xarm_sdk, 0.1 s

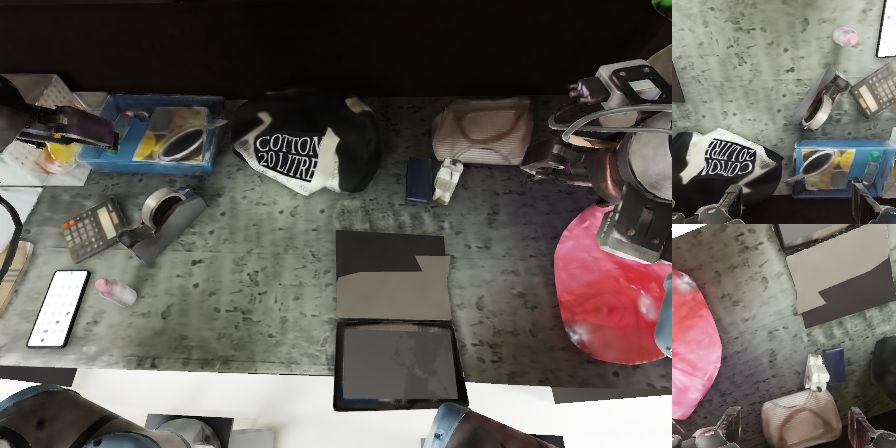R 364 -262 383, 45 -6 -89, 33 94 10, 85. L 378 356 429, 48 0 -88, 2 100 1, 87. Camera 85 14 774, 48 4 -88, 5 -100 -2
right.set_servo_cartesian([364.2, -261.6, 382.7, 173.7, 26.1, 158.0])
right.set_gripper_position(829)
left.set_servo_cartesian([378.4, 355.7, 428.8, 179.5, 28.5, 178.4])
left.set_gripper_position(848)

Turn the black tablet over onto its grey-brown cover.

right.set_servo_cartesian([339.1, -164.4, 339.7, 168.1, 23.5, 135.3])
right.set_gripper_position(773)
